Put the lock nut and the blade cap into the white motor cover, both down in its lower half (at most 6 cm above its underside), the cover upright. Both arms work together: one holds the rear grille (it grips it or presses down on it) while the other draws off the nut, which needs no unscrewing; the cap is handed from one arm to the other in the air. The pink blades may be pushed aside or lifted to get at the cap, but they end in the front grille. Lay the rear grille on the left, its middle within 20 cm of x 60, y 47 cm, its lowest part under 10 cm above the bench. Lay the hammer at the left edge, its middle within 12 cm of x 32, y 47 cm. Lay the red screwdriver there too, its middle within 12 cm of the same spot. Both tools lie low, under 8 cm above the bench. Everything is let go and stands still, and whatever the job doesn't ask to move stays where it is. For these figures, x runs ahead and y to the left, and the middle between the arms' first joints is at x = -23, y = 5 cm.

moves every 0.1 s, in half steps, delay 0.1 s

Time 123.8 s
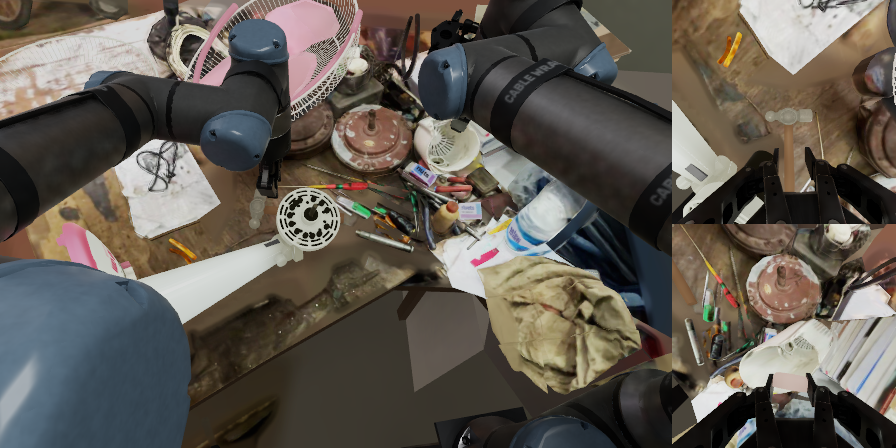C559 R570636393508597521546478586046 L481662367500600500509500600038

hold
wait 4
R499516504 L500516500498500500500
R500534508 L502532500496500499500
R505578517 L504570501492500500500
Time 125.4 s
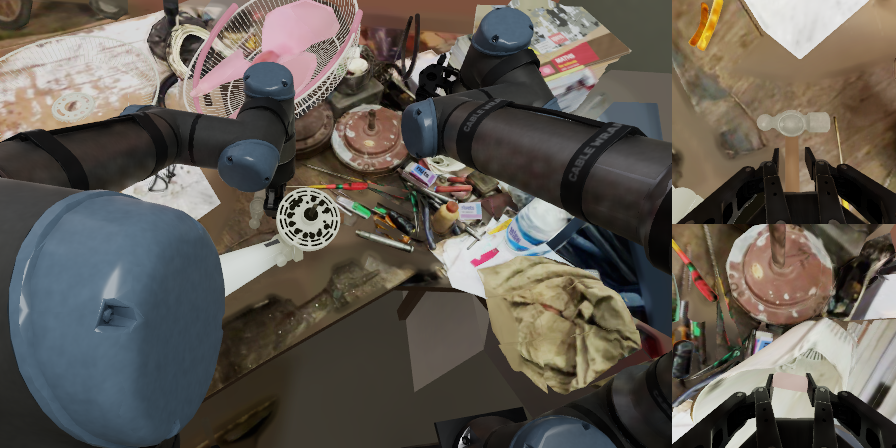C559 R572662399508597521546478586046 L482682367499600493509507599038

R503532505500500500507 L500508500
R504518503500500500507 L500502500500500500462
R502510500500500500507 L500498500500500500462
R502504500 L500496500500500500462
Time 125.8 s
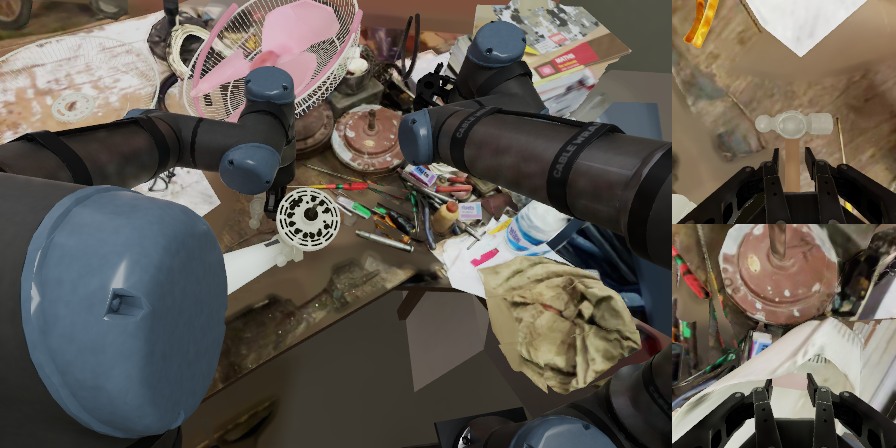C559 R572665400508597521546477586054 L482683367499600492509508599038

hold
L500496500500500498470
L502496500500500498480
L502496500500500498480
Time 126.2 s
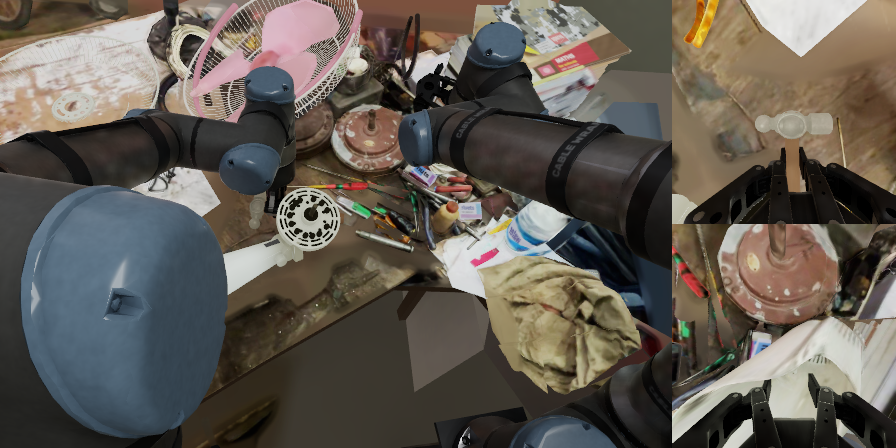C559 R572666400508597521546477586052 L482683367499600492509508599020

L500496500500500500480
hold
hold
hold
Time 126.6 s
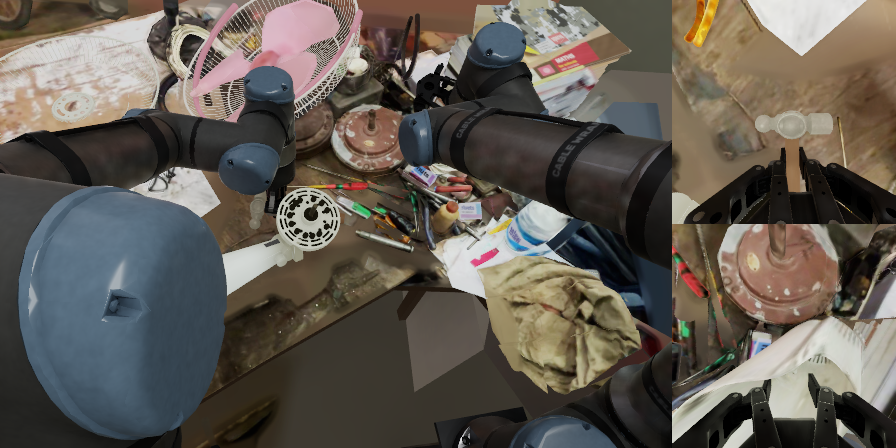C559 R572666400508597521546477586052 L482683366500600492509508599020

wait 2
R499484496 L501484504
R497468493 L501468504
R493430484 L492432509
R490396480 L481402512
R487370475 L436390515500506500490
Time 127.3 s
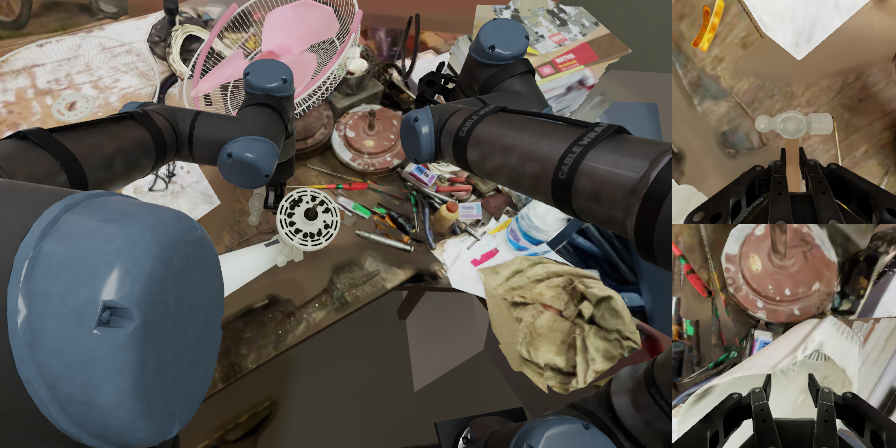C559 R572661399508597521546478586052 L482678367499600492509508599020

R486354470 L392388517500510498490
R489346465 L348414514500518498490
R492344462 L316440509500522500490
R503342447502504502500 L297462505500526500490
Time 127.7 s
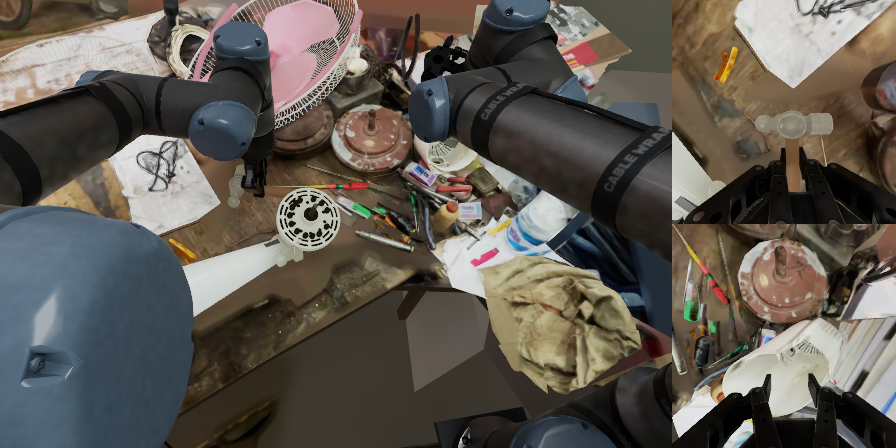C559 R571644395508597521546478586052 L468665370499600493513507599020

R513342435503510505500 L286478499500528500490
R534344413504518509500 L280486496500530500490
R548346394506524511500 L279492493500530500490
R561352382507528514500 L277498491500546500490
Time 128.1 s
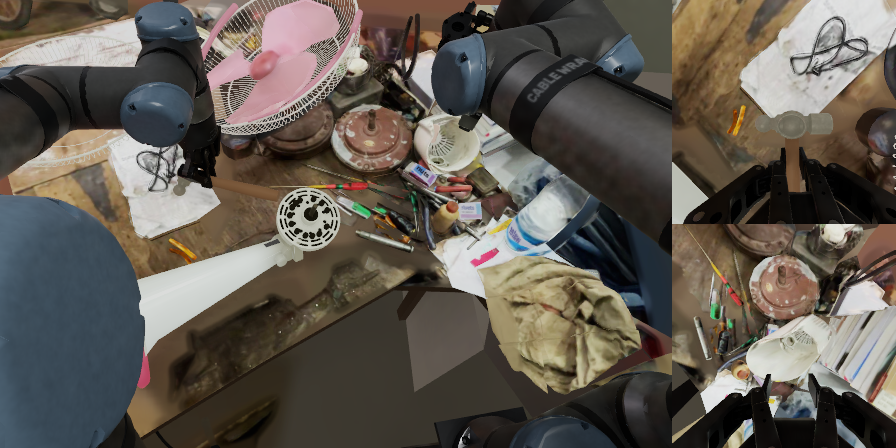C559 R573625387507597522551478583052 L442662370498600493525507597020

R571358376507530514500 L276504487500564500490
R561384392505524513500 L277510483500582500490
R551410410504520511500 L278514479500596500490
R535440440503514507500 L282522476498604500490
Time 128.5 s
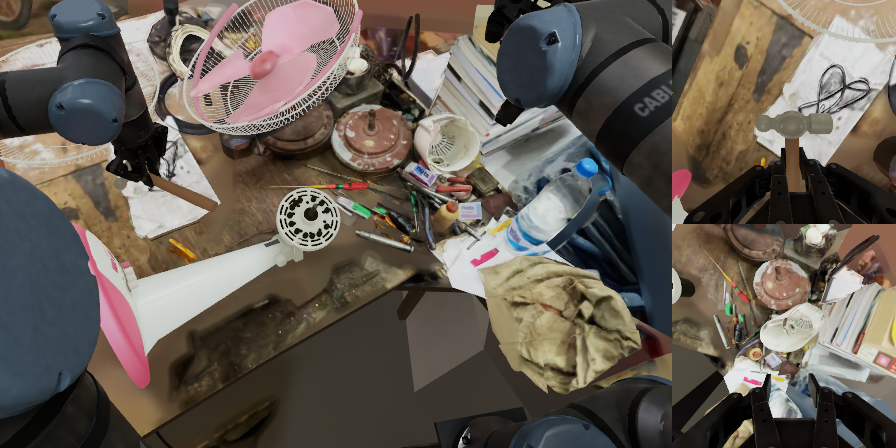C559 R581609373504597524561479577052 L415662369496600494550507586020

R520464463503508505500 L289530475498610500490
R510478482 L325560476498588500490
R504488491 L359590479498564500490
R503494496 L405602485500538500490
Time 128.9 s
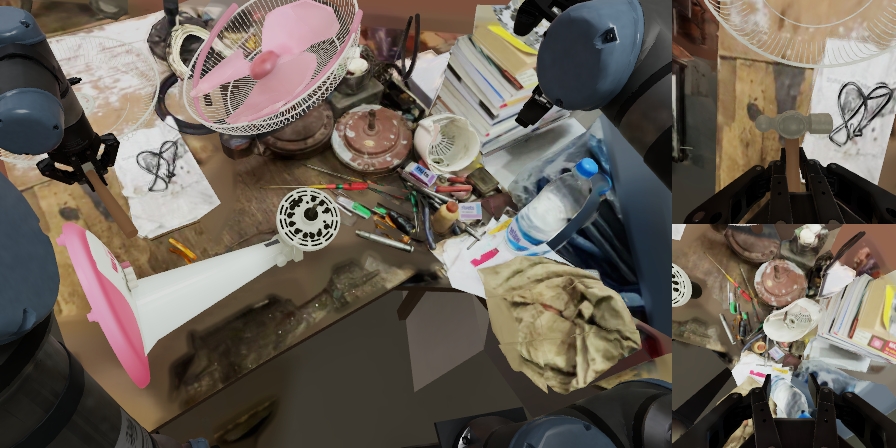C559 R583605369503597524564479574052 L391666366494600496581507559020

L439606487500520500490
L465592491500510500490
L481580494
L491556496498502500520
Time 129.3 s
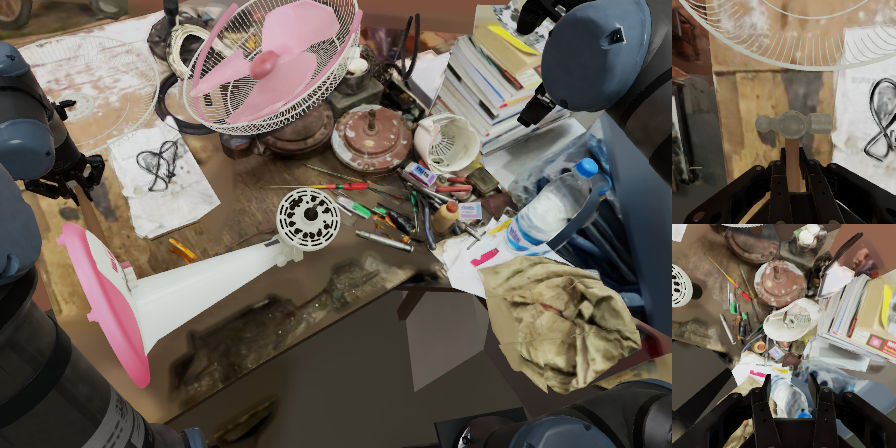C559 R583605368503597525564479574052 L384678365494600496585507552020

L496536497498500500520
L501522496498500500520
L501514496500500500520
L501510496500500500520
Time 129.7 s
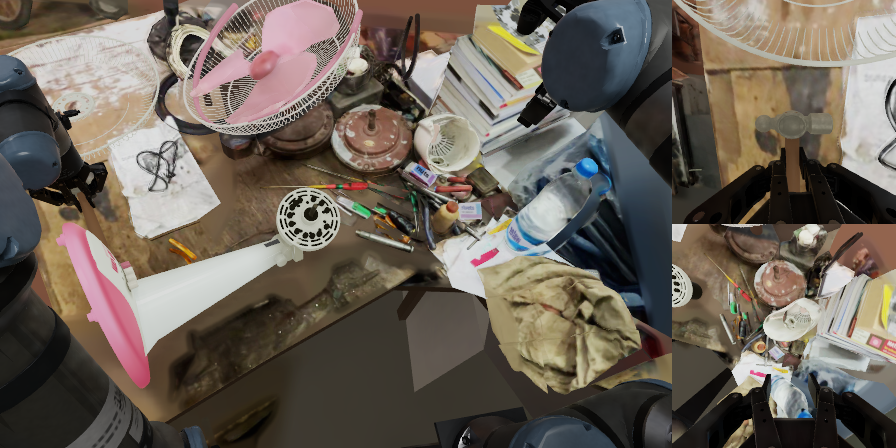C559 R583605368503597525564479574052 L384681365493600496585508552034

L503508496500500498506
L502506498
L502504498
hold
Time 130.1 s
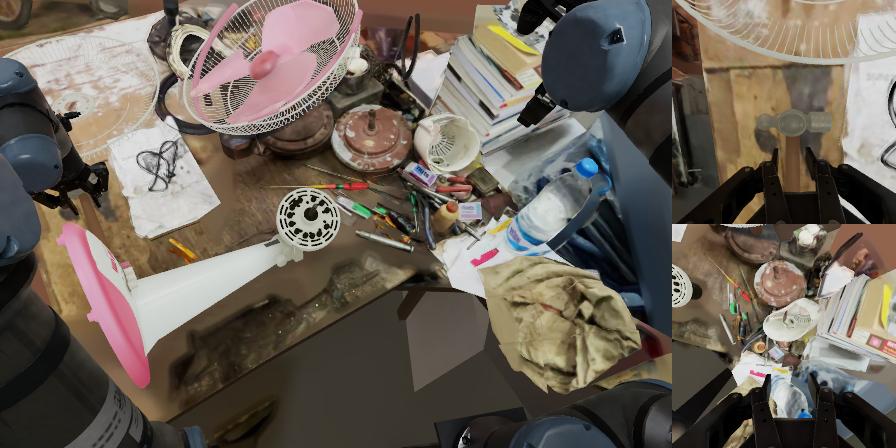C559 R583605368503597525564479574052 L384682365494600496585507552040

hold
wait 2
L500482502
L500466502
L505426503
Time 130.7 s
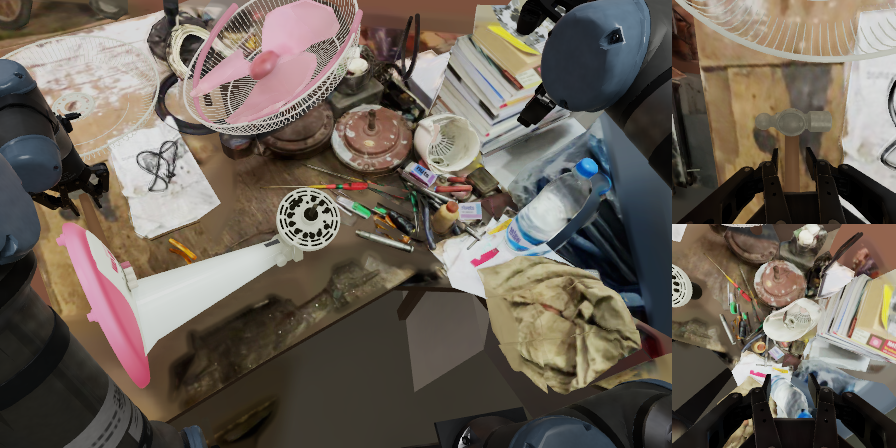C559 R583605368503597525564479574052 L384682365495600496585507551040

L511390506
L544372503502484500500
L577364502502468500500
L619376498504448499500
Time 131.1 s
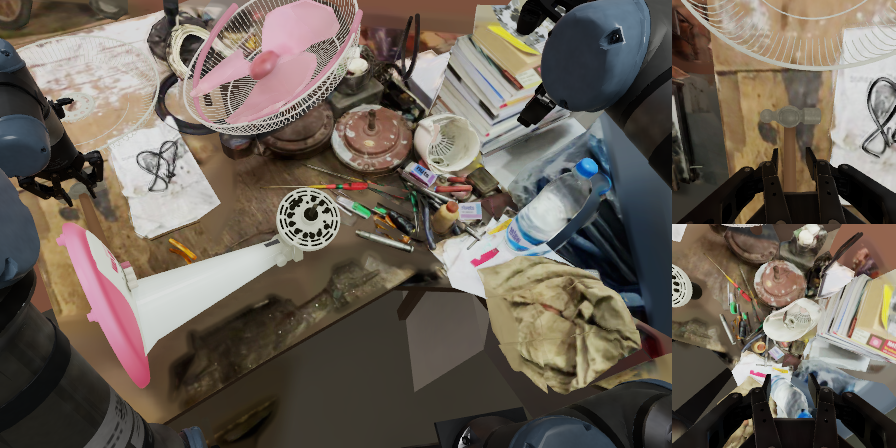C559 R583605368503597525564479574052 L387670365495600496584507554040

L652390495505432497500
L675404493507422497500
L689416492507416497500
L697424494507412497500
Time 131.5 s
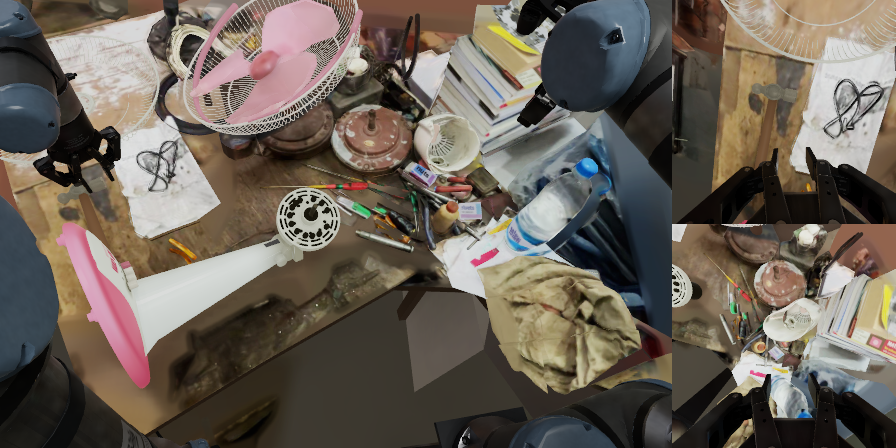C559 R583605368503597525564479574052 L405657365497600497565505576040

L703432495507410495500
L706442500507418497500
L707448506507424497500
L708456510504440501500
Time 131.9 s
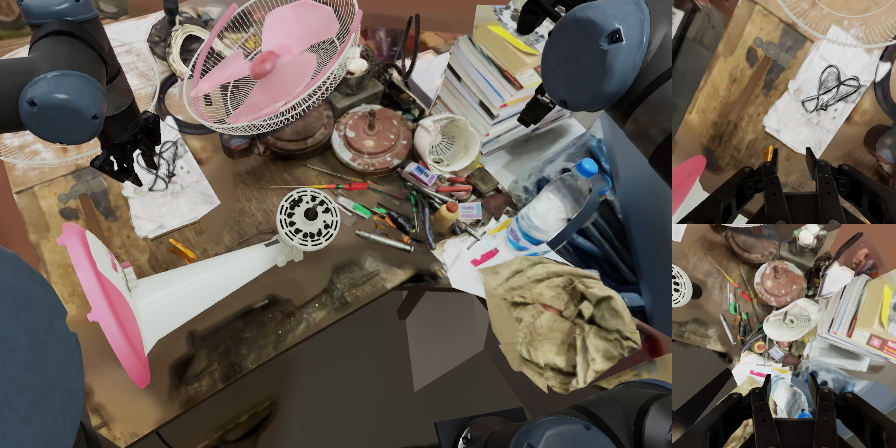C559 R583605368503597525564479574052 L429650364499600499534502594040

L709464515504454503500
L710472521503464505494
L712482523501472504494
L711488527501476504492
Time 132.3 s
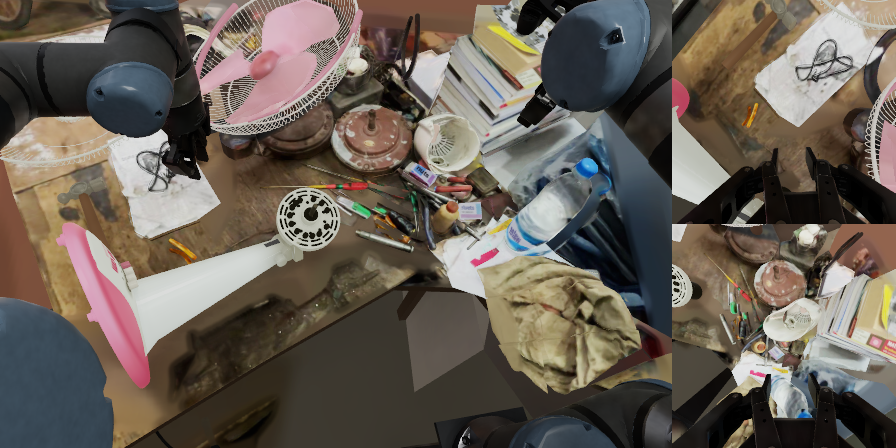C559 R583605368503597525564479574052 L454646367498600500516501599040

L712492530501478506490
L712496531501478506492
L712498533501478506500
L711504535501478506494
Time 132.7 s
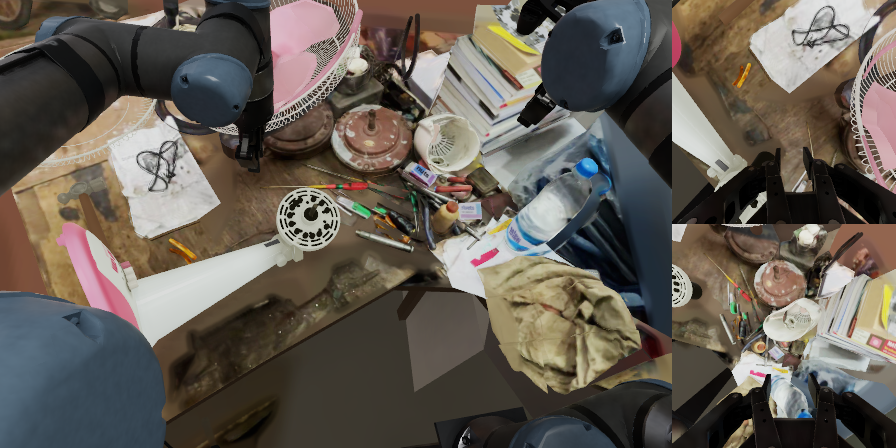C559 R583605368503597525564479574052 L480645370496600499506501600031

L711508537501478506500
L701530546501482506500
L693550554501484504500
L666580565501490504500
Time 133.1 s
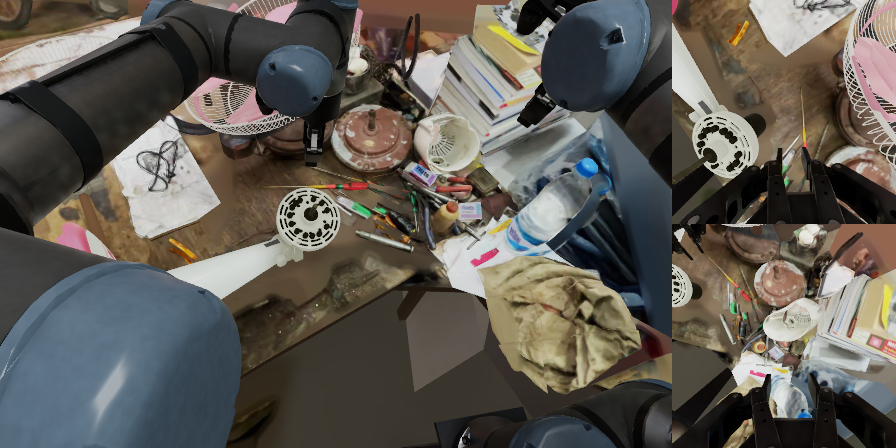C559 R583605368503597525564479574052 L504647375494600499498501600027

L642606572502494502500
L606602563
L577590555
L550562537
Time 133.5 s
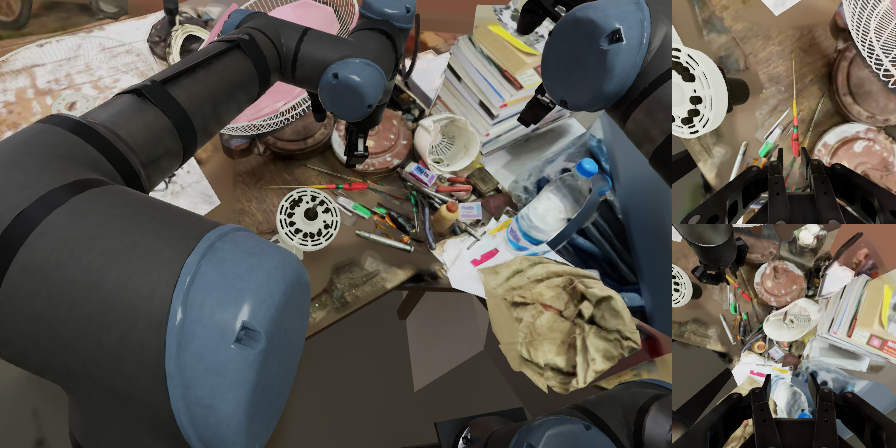C559 R583605368503597525564479574052 L520659383493600499495501600027

L528538522
L516520511
L509508506
L505504503
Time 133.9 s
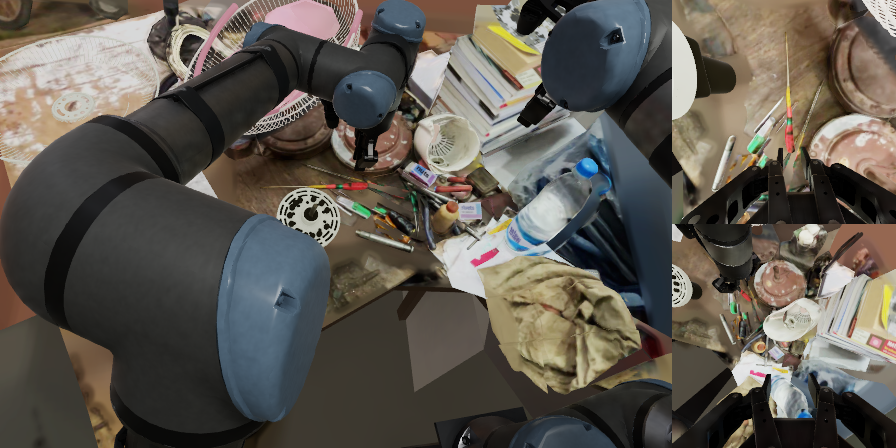C559 R583605368503597525564479574052 L524664386493600499495501600027

hold
hold
hold
hold
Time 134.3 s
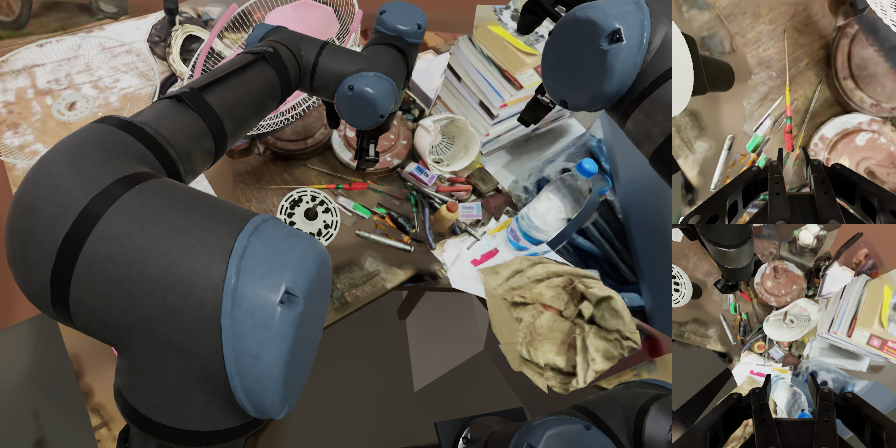C559 R583605368503597525564479574052 L524664386493600500495500600027

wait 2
L498518500
L498536500
L496570497
L496600497
L496600497
L495594497
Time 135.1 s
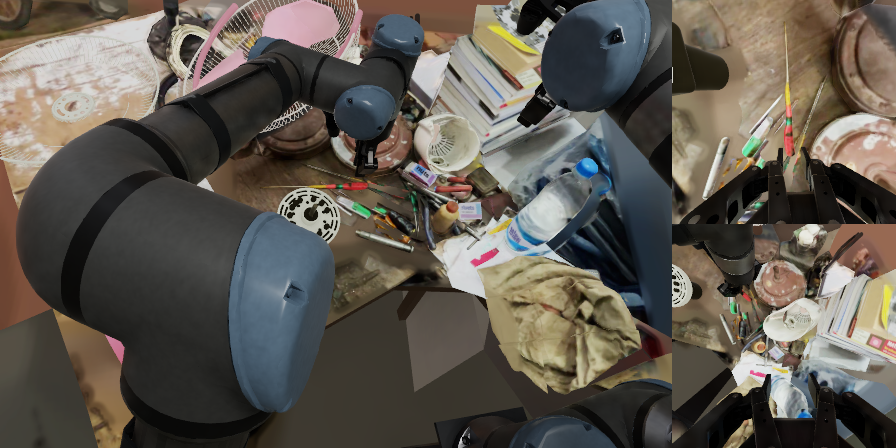C559 R583605368503597525564479574052 L524672386493600500495500600027

L495578497
L494566499
L494548499
L496532499
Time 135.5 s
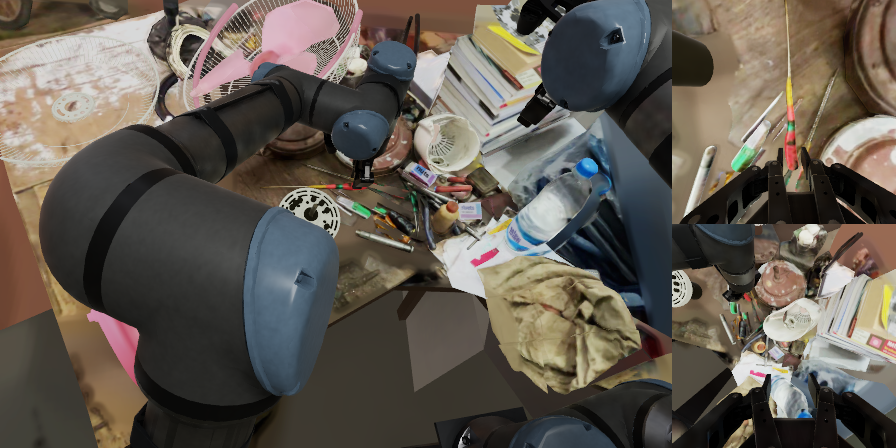C559 R583605368503597525564479574052 L524681386493600500495500600027

L496518499500500500473
L498508500500500500473
L498504500500500500473
hold
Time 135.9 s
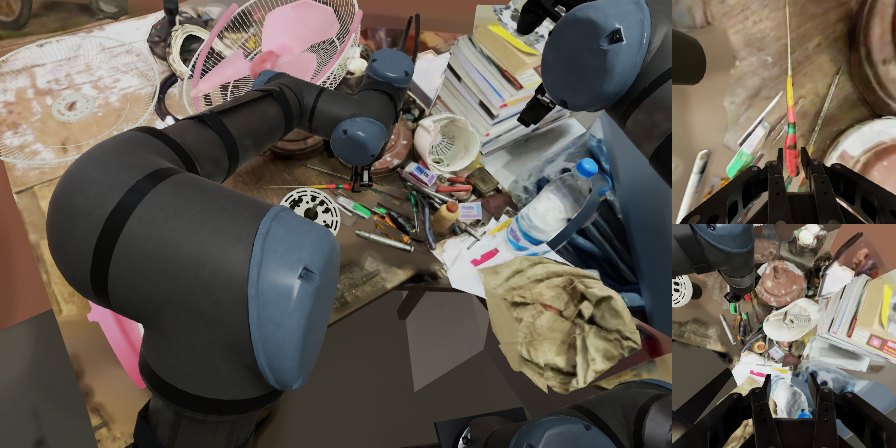C559 R583605368503597525564479574052 L524683386493600500495500600020

L498502500498500500480
L498502498498500500481
L498502498498500500481
hold
L498486500
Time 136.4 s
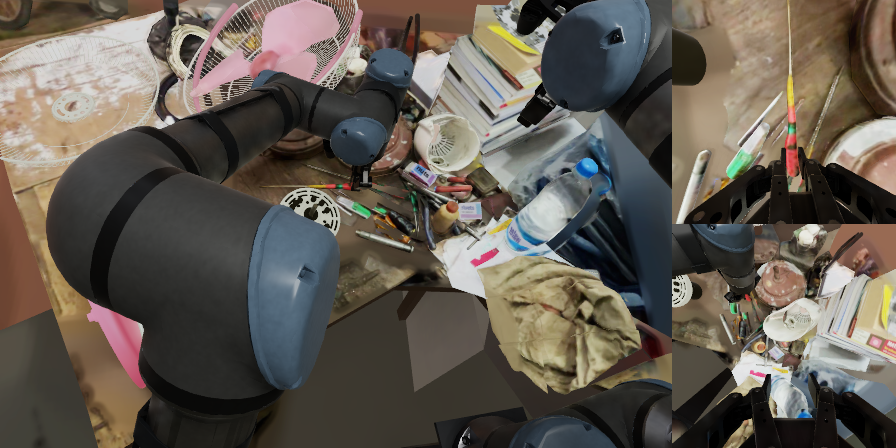C559 R583605368503597525564479574052 L524683386493600500495500600019

L498470500
L502430500
L506394501
L484364480502492500490
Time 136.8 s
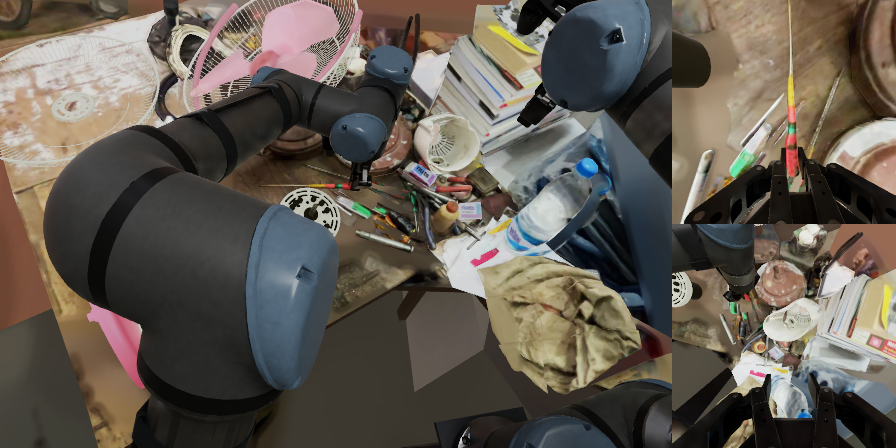C559 R583605368503597525564479574052 L523679386493600498495501600019

L459350459502484500490
L409376448502488500490
L362406445502494500490
L326440452502504500490
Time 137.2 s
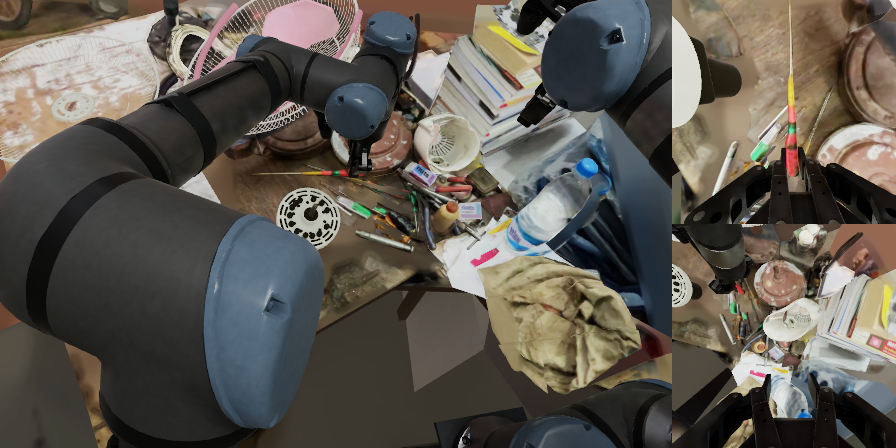C559 R583605368503597525564479574052 L517664381493600498491501600019

L302464459502510500490
L291478465502514500490
L286486468502516500490
L284490470502518500490
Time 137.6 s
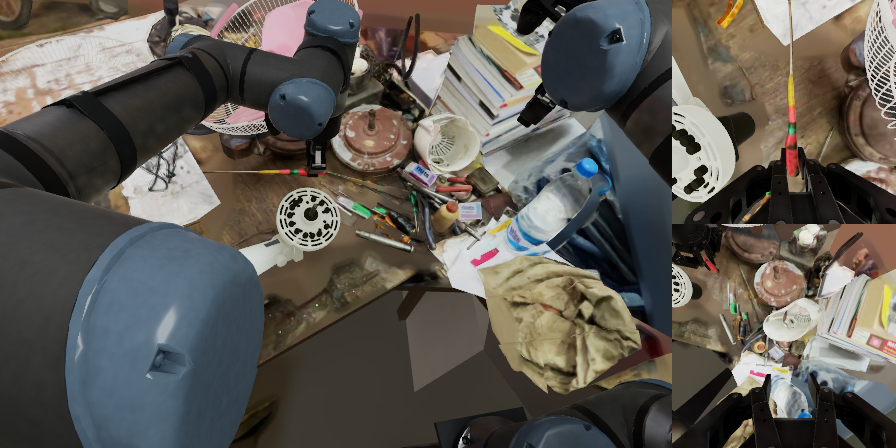C559 R583605368503597525564479574052 L493660376493600499495501600019

L284492470502518500490
L282492469502518500490
L282492469502518500490
L282492469502518500490
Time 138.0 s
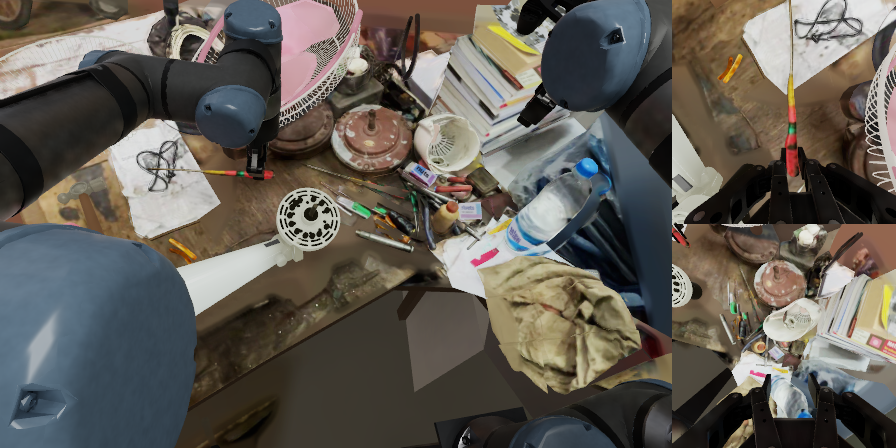C559 R583605368503597525564479574052 L467659373493600499502501600019

L282492467502518500490
L283494461502518500490
L285496454502518500490
L290498438502532500490
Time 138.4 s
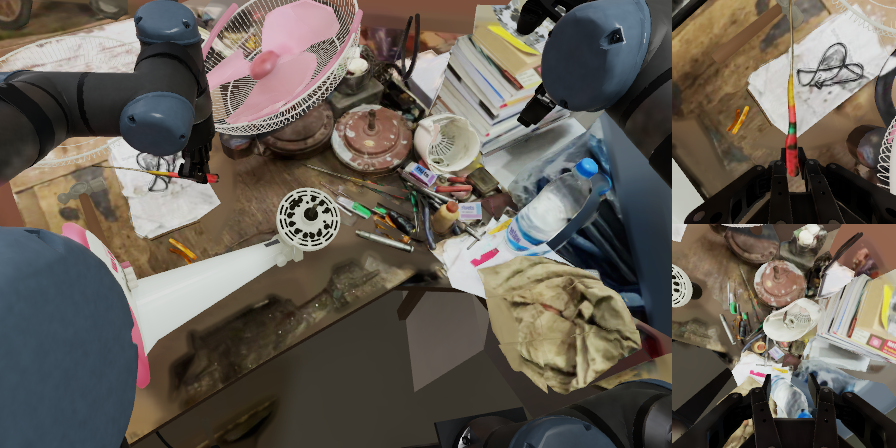C559 R583605368503597525564479574052 L440659369493600500510501600019

L295502427502548500490
L302506410502568500490
L309510397500584500490
L318512383500594500490
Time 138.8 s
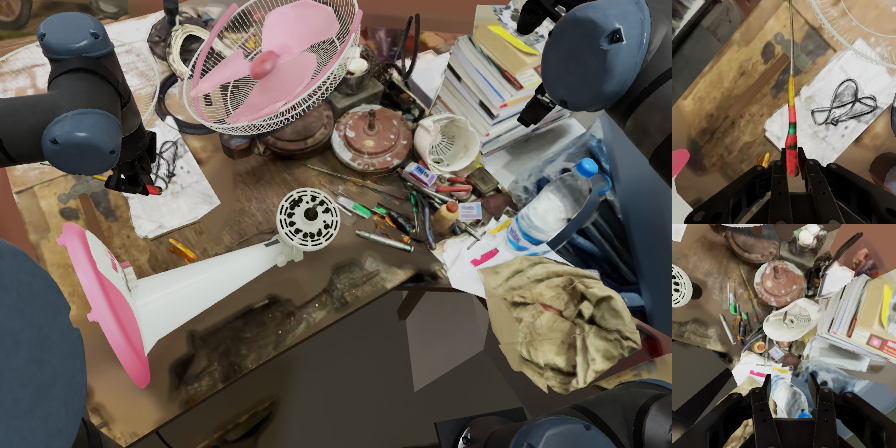C559 R583605368503597525564479574052 L415660360493600502531501595019

L324516374500600500490
L336528372502600500490
L346540376502598500490
L378570397502578500490
